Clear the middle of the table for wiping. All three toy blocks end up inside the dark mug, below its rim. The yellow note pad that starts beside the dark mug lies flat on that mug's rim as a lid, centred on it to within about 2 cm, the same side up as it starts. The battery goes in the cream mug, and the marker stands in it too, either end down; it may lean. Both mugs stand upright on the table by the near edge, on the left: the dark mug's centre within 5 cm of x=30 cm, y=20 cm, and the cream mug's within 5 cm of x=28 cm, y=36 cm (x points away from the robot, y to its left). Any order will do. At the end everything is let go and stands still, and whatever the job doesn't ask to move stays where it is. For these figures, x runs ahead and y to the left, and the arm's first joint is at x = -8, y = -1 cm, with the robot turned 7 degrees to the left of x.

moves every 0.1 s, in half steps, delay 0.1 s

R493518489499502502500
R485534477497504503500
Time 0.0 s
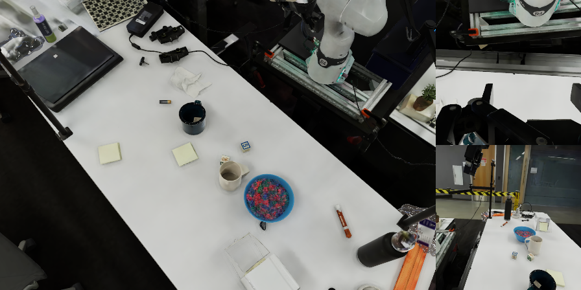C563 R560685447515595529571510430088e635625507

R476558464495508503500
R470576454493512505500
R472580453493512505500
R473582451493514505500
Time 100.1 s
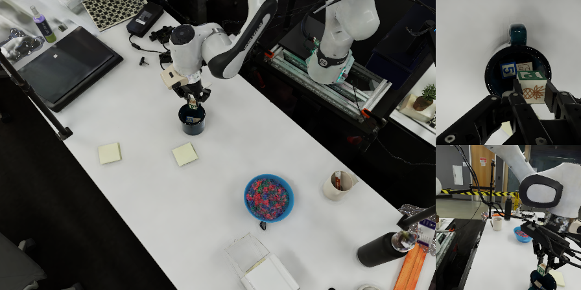C563 R475760426501600504596500473030e568633468

R483518489493498502490
R483512489493498502490
R483510489493498502490
R483508489493498502490
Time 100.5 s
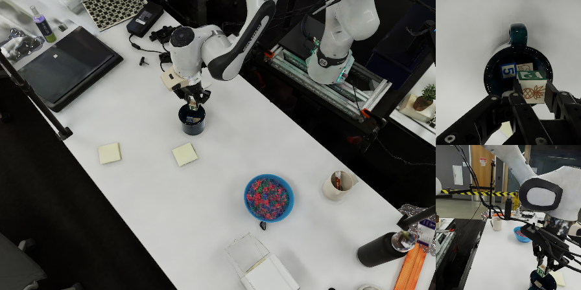C563 R475761426501600504596500473030e567634468

R483508489493498502490
R483510489493498502490
R483510489493498502490
R483510489493498502490
R483510489493498502490
R483510489493498502490
R486508491493498502490
R491506495
R494504498
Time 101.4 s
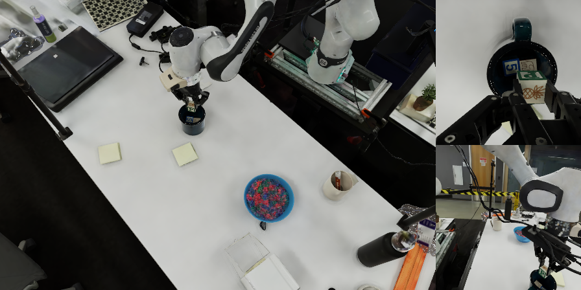C563 R473762425500600501597500474030e566634468

hold
hold
hold
hold
hold
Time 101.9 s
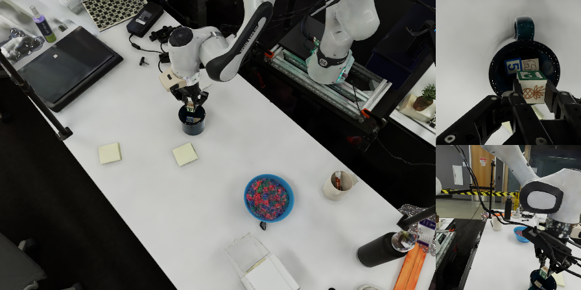C563 R473762425500600501597500474030e565635468

hold
hold
R501520496
R501544493
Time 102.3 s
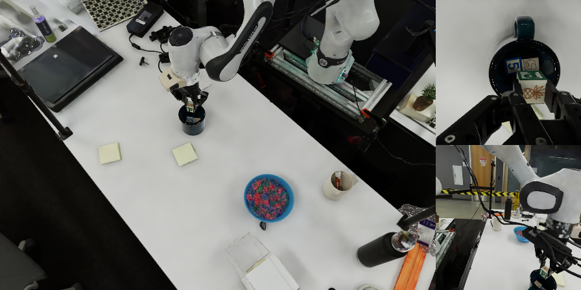C563 R473762425500600500597500474030e564635467

R501560493
R501566496
R500550497
R500540500
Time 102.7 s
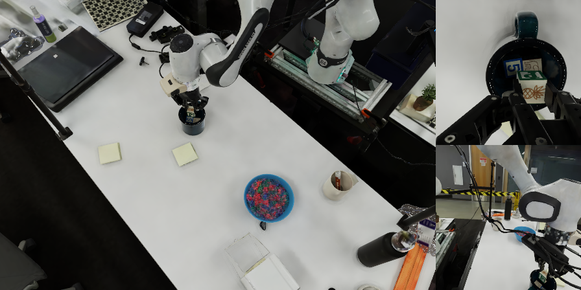C563 R473771424500600499597500474030e562638467

R498530499
R497526500
R497520500
R496518502
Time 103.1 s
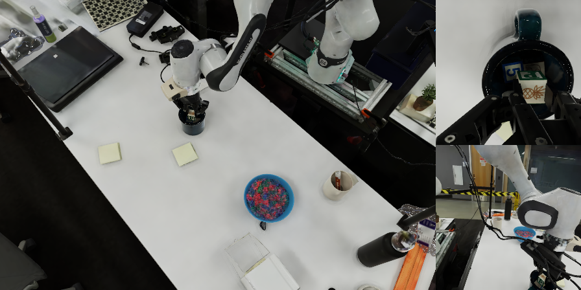C563 R473775424500600499597499474030e559640466

R496518502
R497518503
R497520503
R497522503
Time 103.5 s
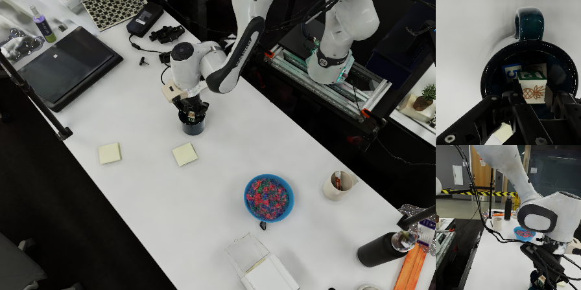C563 R473778423501600498597499474030e558641466

R497516503
R496510505
R496504505
R496500505
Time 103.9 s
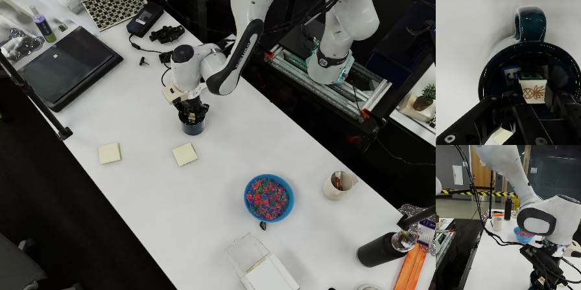C563 R473780423501600498597499474030e557642465

R496500505
R498500506
R498502506
R498502506
R498502506
R498502506
R498502506
R499502504
hold
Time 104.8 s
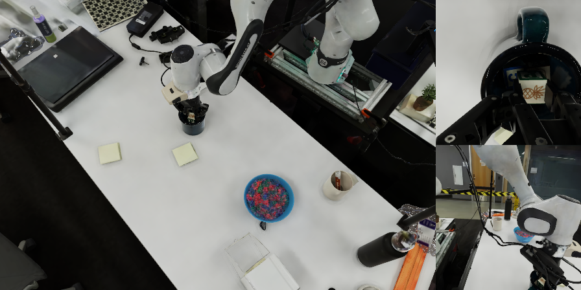C563 R473780424500600499597500475030e557642465

hold
hold
hold
hold
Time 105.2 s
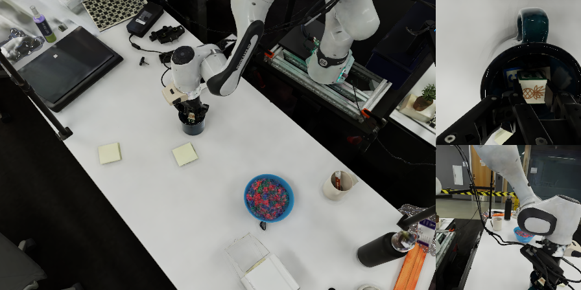C563 R473780424500600500597500474030e557642465

hold
hold
hold
R500500500500500500514
R500500500500500500508
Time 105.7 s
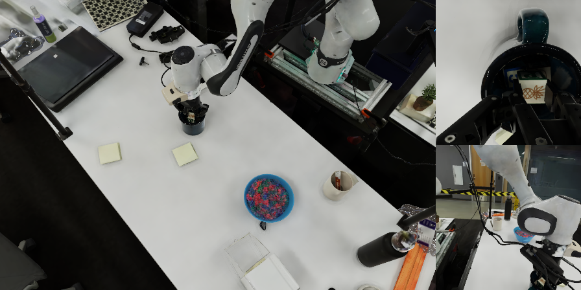C563 R473780424500600500597500474030e557642465

R501500498500500500508
R501500498
R501500498
hold
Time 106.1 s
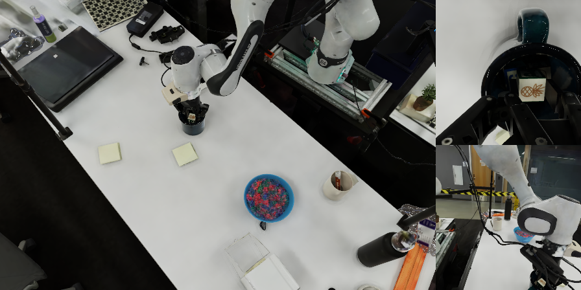C563 R473780424500600500597500474037e558642465

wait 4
R503480503
R505460504
R507438504
R513416506
R538412501500506497500
R562416492501512496500
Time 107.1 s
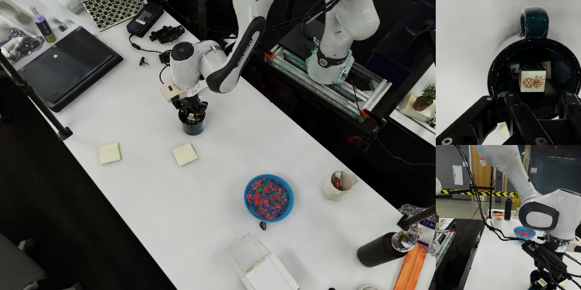C563 R471772423498600500596502474037e560639465

R570444491500512494500
R569468493500510494500
R561486496500508494500
R552494500498506496500
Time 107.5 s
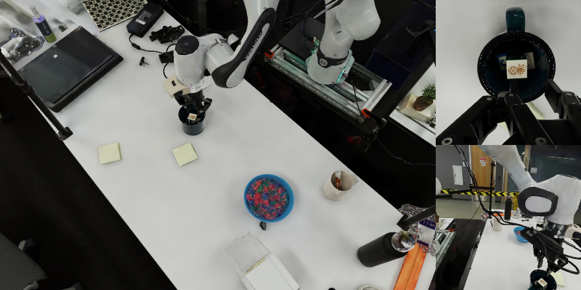C563 R477766421498600501595502469037e565635466

R547496500498506496500
R543494499497506497500
R534492500497504497500
R528490500
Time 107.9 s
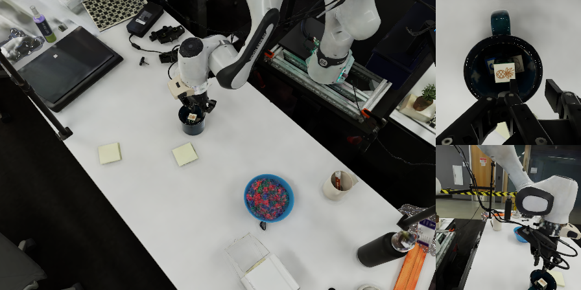C563 R480767421500600502594501467037e567634466

R524488502
R522488502
R522488502
R522490502
R522490502
R522490502
R522490502
R522490502
R519490503
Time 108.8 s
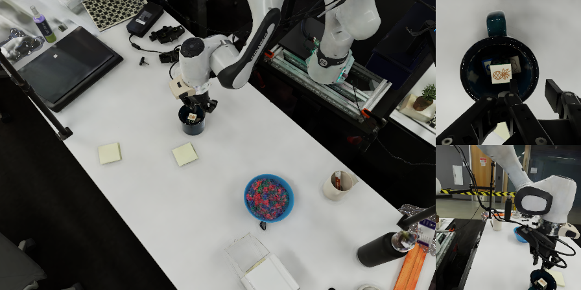C563 R481767421500600502594500466037e568634466

R513492500
R507494501
hold
hold
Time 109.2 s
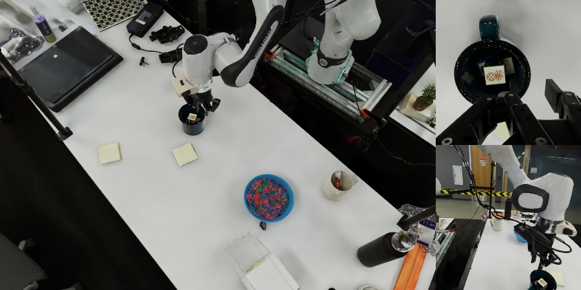C563 R484765421500600501594500466037e570632466

R496504499
R496504499
R496504499
R496504499
R496504499
R496504499
R496504499
R494504500
R494520500
R496536499
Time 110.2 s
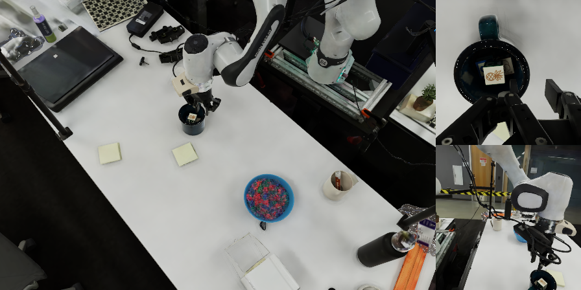C563 R484765421500600501594500466037e569632466

R496546499
R496552499
R496540499
R493536499
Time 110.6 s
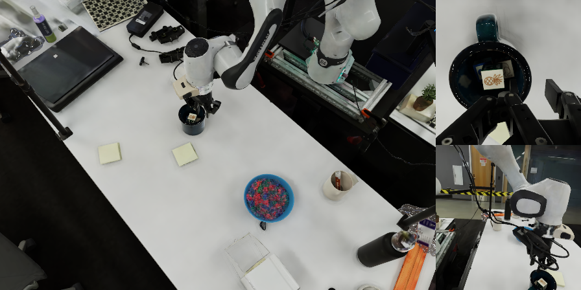C563 R484771421500600500594500466037e567634466

R493530499
R492526501
R492520501
R492520501
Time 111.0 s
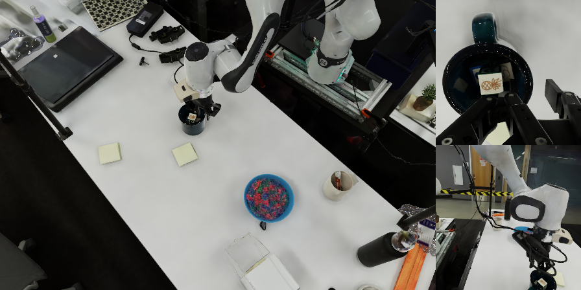C563 R484774421500600500594499466037e565635465

R490522502
R490526502
R490526502
R490520502
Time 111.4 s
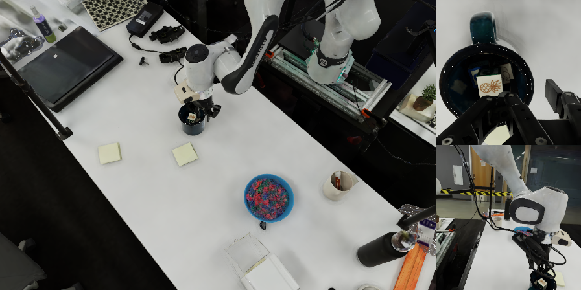C563 R484776420500600499594499466037e564636465

R490514502
R489510504
R489508504
R489508504
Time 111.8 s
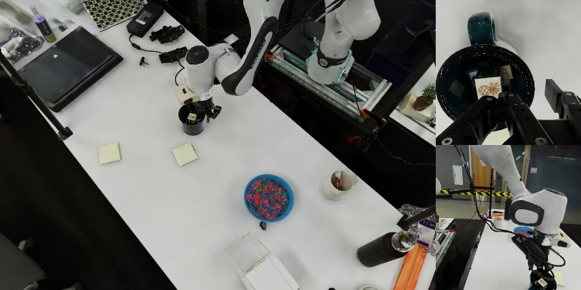C563 R484777420501600499594499466037e564637465

R489508504
R489508504
R490506502
R490504502
R491502498
R491500498
